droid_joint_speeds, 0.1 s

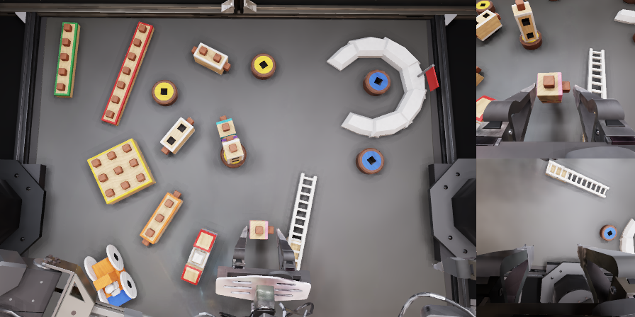R joints 32 -26 22 -10 86 27, -94 -255 260, 5 20 -98, 99 9 7, 50. L joints -21 50 -29 41 90 62, -41 -45 64, 71 -2 -71, -5 -100 -2, 49. Camera 3 0 712, 14 0 -99, 0 -100 0

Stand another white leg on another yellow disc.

[0.00, 0.00, 0.00, 0.00, 0.00, 0.00, 0.10, -0.01, 0.02, -0.07, 0.00, 0.06, 0.03, 0.01]
